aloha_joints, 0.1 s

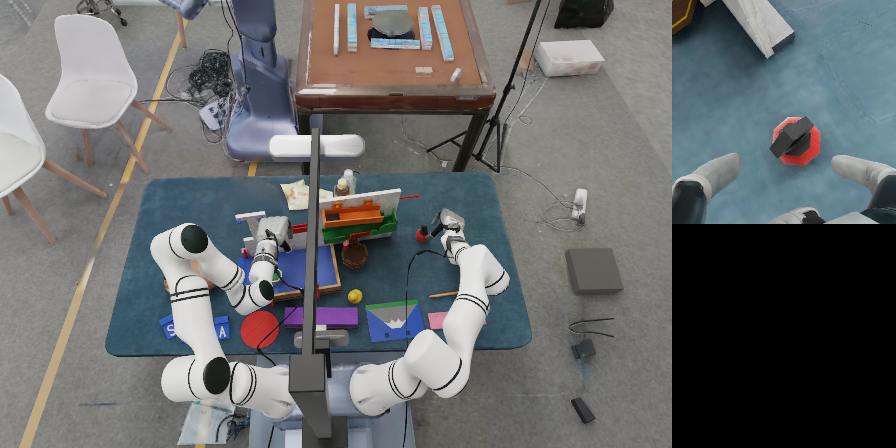R joints 54 -79 9 -51 15 16 -38, 547 -384 84, 11 52 -85, 88 -45 -16, 64, tips 0 85 136, -12 140 153, -15 79 83, -30 81 74, -49 81 77. L joints -93 -66 -8 -127 -17 83 30, 424 91 257, 11 -54 -83, 99 7 8, 17, tips 3 95 117, 26 113 143, 27 71 84, 38 80 72, 51 86 60. Camera -151 -24 1290, 52 -2 -85, -4 -100 0
[-1.624, -1.151, -0.132, -2.221, -0.291, 1.448, 0.521, 0.16, 0.003, 0.095, 0.117, 0.026, 0.113, 0.143, 0.027, 0.071, 0.084, 0.038, 0.080, 0.072, 0.051, 0.086, 0.060, 0.947, -1.385, 0.162, -0.886, 0.258, 0.286, -0.659, 0.61, 0.000, 0.085, 0.136, -0.012, 0.140, 0.153, -0.015, 0.079, 0.083, -0.030, 0.081, 0.074, -0.049, 0.081, 0.077]

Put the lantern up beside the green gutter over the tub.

[-1.624, -1.151, -0.132, -2.221, -0.291, 1.448, 0.521, 0.23, 0.002, 0.095, 0.117, 0.026, 0.113, 0.143, 0.027, 0.071, 0.084, 0.038, 0.080, 0.072, 0.051, 0.086, 0.060, 1.008, -1.418, 0.069, -0.838, 0.352, 0.281, -0.633, 0.70, 0.000, 0.086, 0.135, -0.012, 0.140, 0.153, -0.015, 0.079, 0.083, -0.030, 0.081, 0.074, -0.049, 0.081, 0.077]
